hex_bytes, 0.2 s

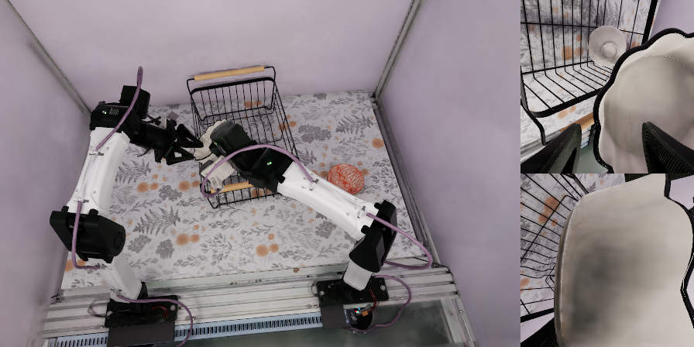R -103 681 471, -40 56 72, -65 -73 21, 45. L -190 713 471, 73 67 13, 63 -73 27, 46. Camera 1000, -1 87 49, 100 2 0

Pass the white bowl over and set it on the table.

800800800800800800FFF7FE80282F8077F780C81D
